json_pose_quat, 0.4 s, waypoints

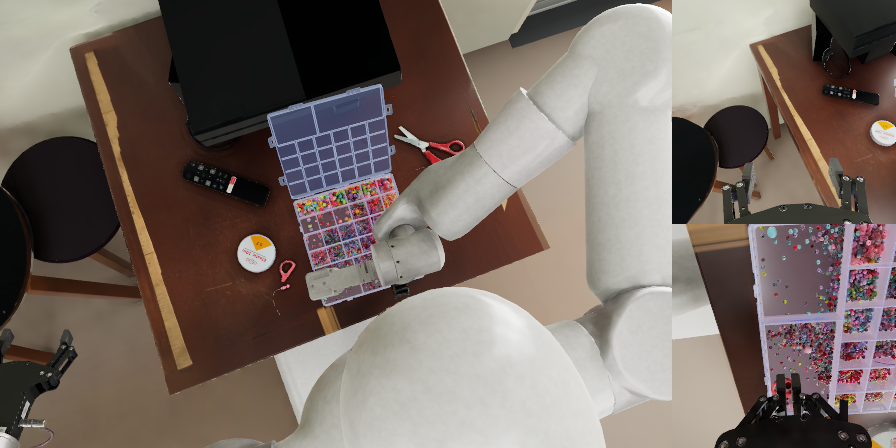R 183 -61 36, 0 0 -100, 100 -8 0, 5. L 256 433 284, 75 -30 -59, -37 -93 -1, 71. Camera 132 61 1108, 15 -6 -99, -36 -93 0
{"right": {"position": [0.183, -0.061, 0.036], "rotation": [0.001, 0.736, 0.677, -0.001], "gripper": 0.005}, "left": {"position": [0.256, 0.433, 0.284], "rotation": [0.082, 0.874, -0.172, 0.448], "gripper": 0.071}}

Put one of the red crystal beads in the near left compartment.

{"right": {"position": [0.195, -0.022, 0.035], "rotation": [-0.007, 0.687, 0.726, 0.003], "gripper": 0.000}}
